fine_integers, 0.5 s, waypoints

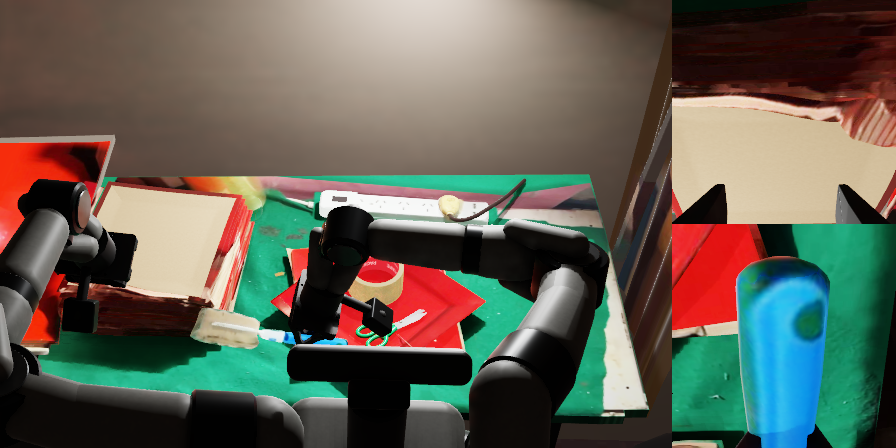R 326 100 98, 4 27 -96, -100 9 -2, 13. L 342 373 204, 40 -1 -92, 9 100 3, 37. Camera -596 20 1227, 72 3 -70, 3 -100 0
32576,10016,9791,-19710,21441,2566,1345,34247,37293,20373,1245,27307,129,3686

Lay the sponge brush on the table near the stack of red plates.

32183,17702,6576,-19843,21445,2641,0,33404,41161,20495,134,27025,156,3817
